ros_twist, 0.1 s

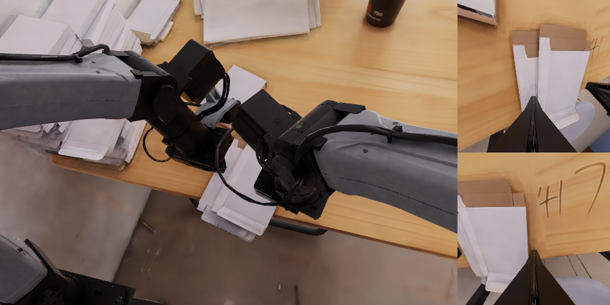R 235 -13 31, 13 7 -99, -26 -96 -10, 0. L 267 113 33, 0 -35 -94, -24 -91 34, 0. Camera 40 -10 558, 43 19 -88, 23 -97 -10

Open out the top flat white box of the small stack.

right_twist: {linear: {x: 0.002, y: -0.004, z: -0.023}, angular: {x: 0.00, y: 0.00, z: 0.00}}
right_gripper: {position: 0.000}
left_twist: {linear: {x: -0.001, y: -0.002, z: -0.029}, angular: {x: 0.00, y: 0.00, z: 0.00}}
left_gripper: {position: 0.000}
